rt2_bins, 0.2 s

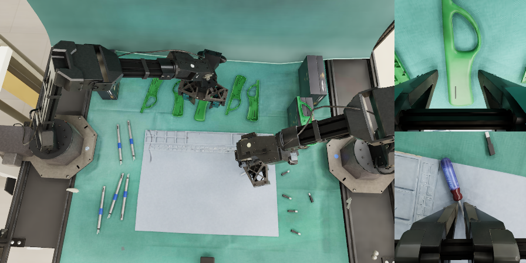R -28 -152 20, 8 -35 -93, -98 -22 0, 5. L 177 33 13, 0 1 -100, -22 -98 -1, 50. Camera -236 27 890, 33 2 -94, 5 -100 0

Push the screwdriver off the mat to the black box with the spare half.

0 128 128 127 128 128 128 236 128 128 128 128 128 128 62
